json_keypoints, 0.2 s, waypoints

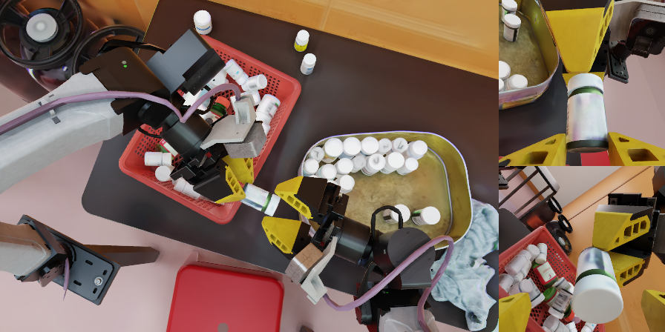R 239 -5 185, -4 100 -2, 53 4 85, 75. L 243 54 202, -24 -86 -46, -86 -4 52, 28. Camera 164 8 768, 19 8 -98, 44 -90 1
{"right": {"points": [243.9, -125.0, 186.9, 213.4, -7.1, 144.1, 264.1, -3.3, 225.0]}, "left": {"points": [272.0, 157.0, 256.3, 223.0, 53.2, 214.0, 263.7, 54.9, 189.4]}}

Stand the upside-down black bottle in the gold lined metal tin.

{"right": {"points": [245.5, -122.0, 192.1, 216.8, -3.0, 151.0, 265.4, -1.2, 233.2]}, "left": {"points": [272.6, 157.0, 256.1, 225.6, 53.7, 211.9, 261.6, 55.3, 190.0]}}
